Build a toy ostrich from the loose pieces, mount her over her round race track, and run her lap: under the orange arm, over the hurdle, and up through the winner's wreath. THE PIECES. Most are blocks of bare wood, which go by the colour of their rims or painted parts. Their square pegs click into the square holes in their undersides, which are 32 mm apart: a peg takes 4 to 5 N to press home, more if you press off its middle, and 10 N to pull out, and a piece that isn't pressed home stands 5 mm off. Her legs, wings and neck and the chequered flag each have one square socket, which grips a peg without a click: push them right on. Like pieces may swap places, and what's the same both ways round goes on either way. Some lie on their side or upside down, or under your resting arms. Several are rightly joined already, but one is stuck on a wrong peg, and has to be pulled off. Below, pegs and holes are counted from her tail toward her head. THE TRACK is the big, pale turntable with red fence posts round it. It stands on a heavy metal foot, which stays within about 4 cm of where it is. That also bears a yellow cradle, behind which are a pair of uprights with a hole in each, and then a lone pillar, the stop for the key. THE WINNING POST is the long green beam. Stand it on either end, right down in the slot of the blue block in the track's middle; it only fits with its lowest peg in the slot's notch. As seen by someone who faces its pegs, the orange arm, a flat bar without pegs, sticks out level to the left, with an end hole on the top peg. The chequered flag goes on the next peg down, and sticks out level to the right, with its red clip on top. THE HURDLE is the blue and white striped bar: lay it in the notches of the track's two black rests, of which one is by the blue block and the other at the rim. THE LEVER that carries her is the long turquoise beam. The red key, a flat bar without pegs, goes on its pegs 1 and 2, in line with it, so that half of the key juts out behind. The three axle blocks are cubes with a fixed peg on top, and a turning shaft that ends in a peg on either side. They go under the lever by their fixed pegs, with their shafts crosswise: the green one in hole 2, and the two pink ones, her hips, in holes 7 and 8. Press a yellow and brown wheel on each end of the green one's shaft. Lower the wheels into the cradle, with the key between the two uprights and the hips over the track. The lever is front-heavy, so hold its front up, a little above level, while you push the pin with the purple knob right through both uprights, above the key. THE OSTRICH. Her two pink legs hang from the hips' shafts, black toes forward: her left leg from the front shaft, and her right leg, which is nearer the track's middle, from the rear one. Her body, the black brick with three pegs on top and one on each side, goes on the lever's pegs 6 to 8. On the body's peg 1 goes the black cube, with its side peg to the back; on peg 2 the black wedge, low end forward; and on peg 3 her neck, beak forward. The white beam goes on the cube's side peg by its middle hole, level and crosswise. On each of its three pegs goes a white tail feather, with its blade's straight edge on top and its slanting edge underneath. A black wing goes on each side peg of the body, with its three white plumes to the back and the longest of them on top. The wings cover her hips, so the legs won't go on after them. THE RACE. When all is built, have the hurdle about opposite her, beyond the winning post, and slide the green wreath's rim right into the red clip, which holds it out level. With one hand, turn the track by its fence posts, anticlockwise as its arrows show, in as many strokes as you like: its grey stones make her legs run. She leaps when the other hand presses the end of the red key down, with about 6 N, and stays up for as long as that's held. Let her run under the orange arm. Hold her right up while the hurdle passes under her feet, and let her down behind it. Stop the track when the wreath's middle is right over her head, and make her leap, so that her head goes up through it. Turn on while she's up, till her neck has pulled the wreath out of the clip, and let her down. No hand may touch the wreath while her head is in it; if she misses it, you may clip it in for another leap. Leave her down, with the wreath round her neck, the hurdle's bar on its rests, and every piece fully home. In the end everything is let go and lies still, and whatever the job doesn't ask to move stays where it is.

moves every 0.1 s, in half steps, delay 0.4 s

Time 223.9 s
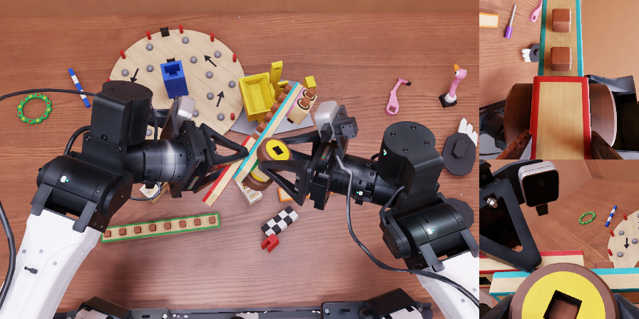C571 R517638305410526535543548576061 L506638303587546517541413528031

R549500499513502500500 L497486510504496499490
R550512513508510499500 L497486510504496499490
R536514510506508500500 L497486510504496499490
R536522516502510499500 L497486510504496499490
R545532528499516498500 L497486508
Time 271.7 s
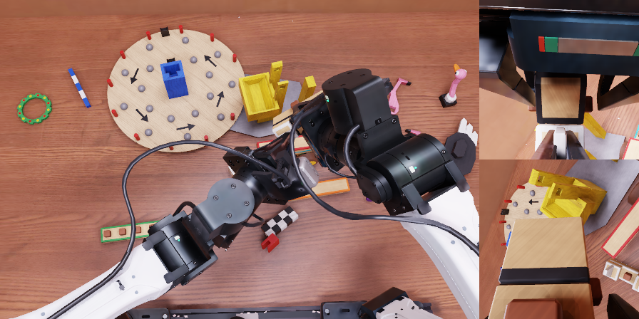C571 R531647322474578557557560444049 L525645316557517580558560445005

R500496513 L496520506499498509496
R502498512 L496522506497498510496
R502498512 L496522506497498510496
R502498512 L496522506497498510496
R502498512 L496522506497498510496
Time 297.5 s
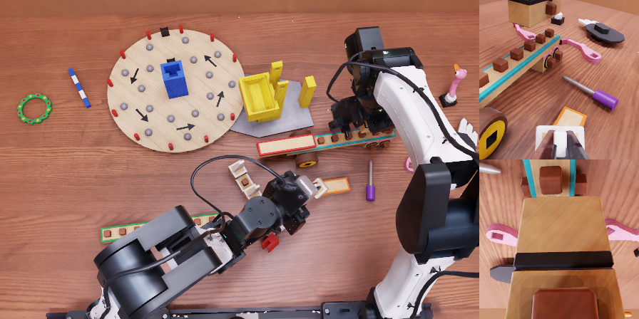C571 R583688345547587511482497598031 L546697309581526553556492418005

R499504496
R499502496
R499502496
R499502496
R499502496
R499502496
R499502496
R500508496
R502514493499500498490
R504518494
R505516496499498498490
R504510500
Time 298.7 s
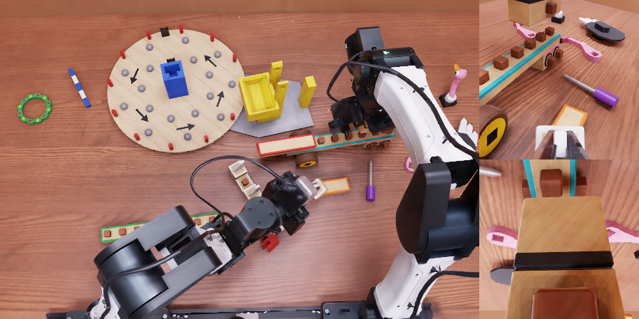C571 R583689345547588511482498598031 L546698309581527553556492418005

R504508500
R505504502
R503500503
R503496503
R501496504
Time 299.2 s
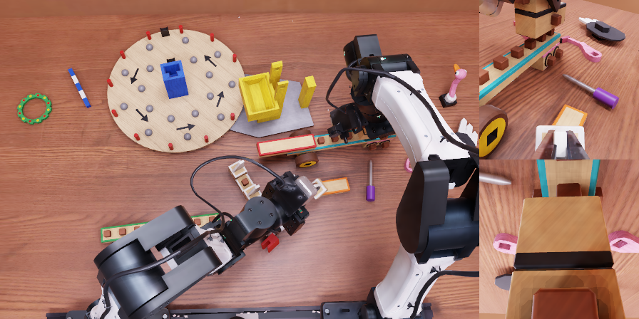C571 R583693343547588509482500598031 L546698309581527553556492418005

R501496504
R501496504
R501496504
R501496504
R501496504
R501496504
R503496501
R503496501
R503496501
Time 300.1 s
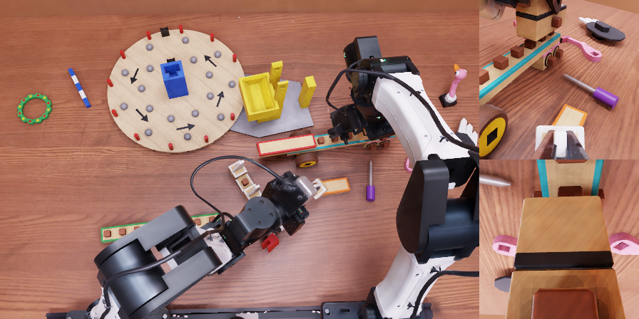C571 R583693343547588509481500598031 L546698309581527553556492418005

R503494501
R503494501
R498496507503500497490
R495500510505500496490
R495500510505500496490
R498500505
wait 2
R499502503
R499506503
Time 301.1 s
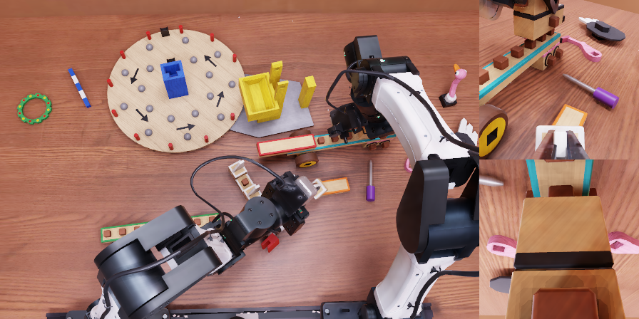C571 R583693344547588510481499598031 L546698309581527553556492418006

R498506501
R497506499
R498504501
R498504501
R498504501
R498504501
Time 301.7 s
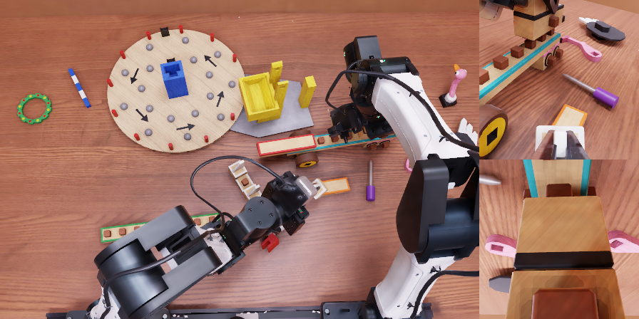C571 R584694344548587511481498598031 L546698309581527553556492418006

hold
hold
hold
hold
hold
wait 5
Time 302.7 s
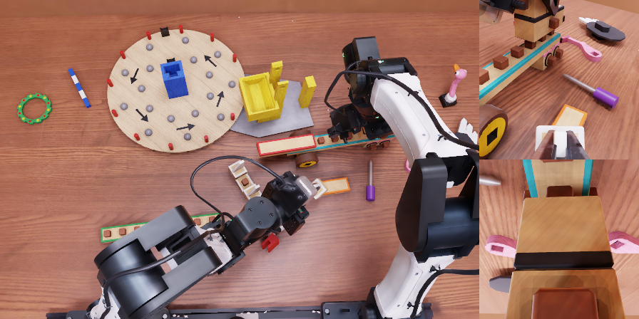C571 R583694344548587511481498598031 L546698309581527553556492418005

R500506500497500499490
R499512498
R499514498496500500490
R499512498
R500510500
R500506500497500499490
R499510496494500502490
R495518493493500505490
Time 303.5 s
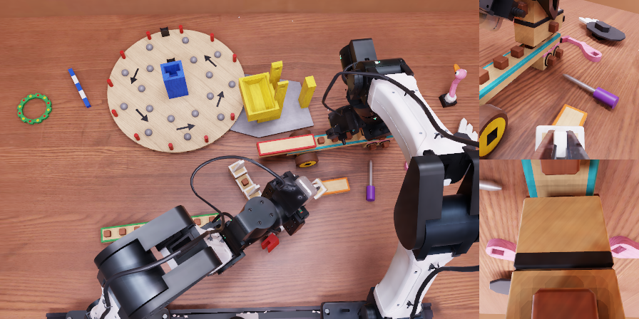C571 R583696344549587509481500598031 L546698309581527553556492418005

R489528489490500508490
R485538484487500511490
R485538484487500511490
R495520491493500505490
R502500499498500501490
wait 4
R498530488491500504490
R492558478485500506490
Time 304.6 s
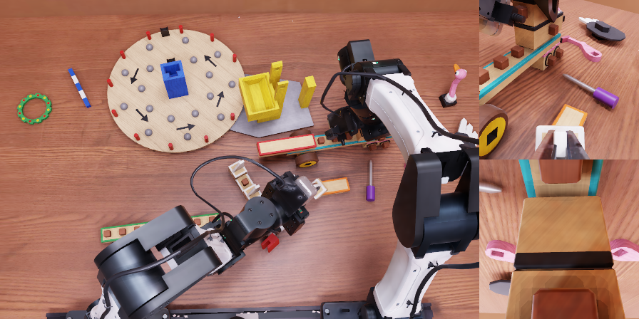C571 R583697344550586509481501598031 L546698309581527553556492418005

R491564471481500505490
R481588456473500512490
R471610440465502522490
R467614435462502525490
R454630423455502534490
R456630423455502534490
R456624423457502533490
R455620425457502533490
R457620424457502533490
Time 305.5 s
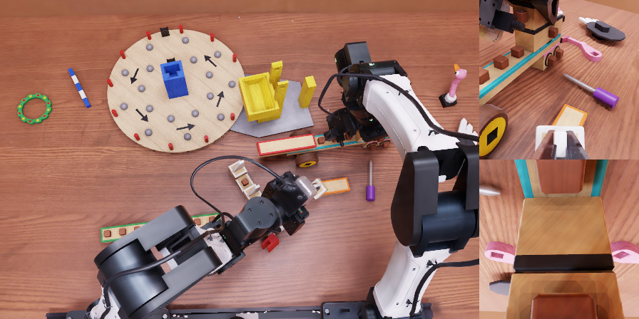C571 R583698344551585509481501598031 L546698309581527553556492418005

R455618425459502533490
R455618427460502534490
R455618425459502533490
R455620425457502533490
R457620424457502533490
R455618425459502533490
R455618427460502534490
R455620425459502533490
R457618424457502533490
R500500500500500500490
R500500500
R500514494
R497516493494500502490
R497512493494500502523
R497508493494500502523
R498508494494500502519
R497500497
R497498497
R497498497
R497498497
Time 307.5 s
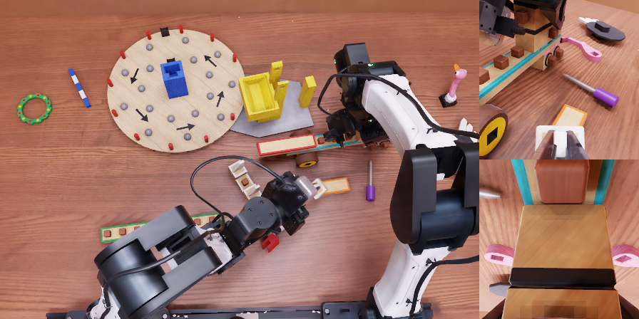C571 R583699344552585507481503598052 L546698309581527553556492418006

R497498497
R497498497
R497498497
R497498499
R497498499
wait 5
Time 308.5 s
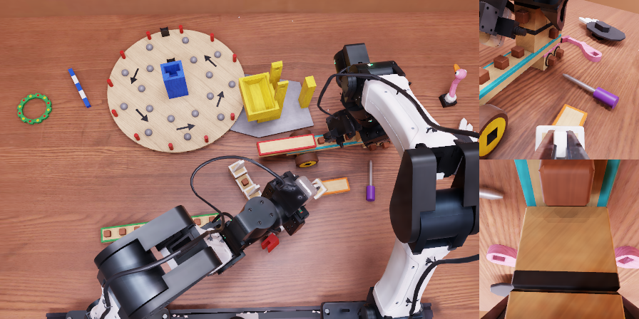C571 R583699344552585507481503598053 L546698309581527553556492418006

R508476503
R519452506
R534440517509512507500
R551436528518524513500
R556462528519534516500
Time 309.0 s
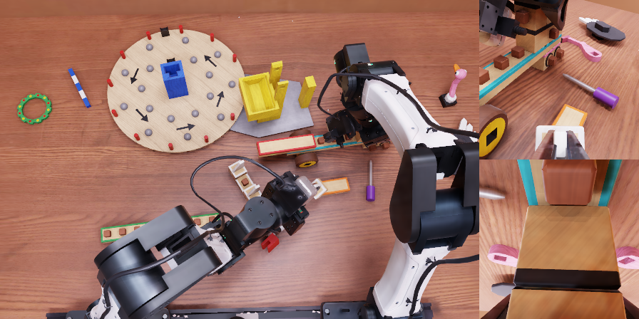C571 R583699343551586505481505598053 L546698309581527553556492418005

R550490524519538521500
R542512521517540523500
R539520519515542524500
R538516522520542525500
R536512523522544524500
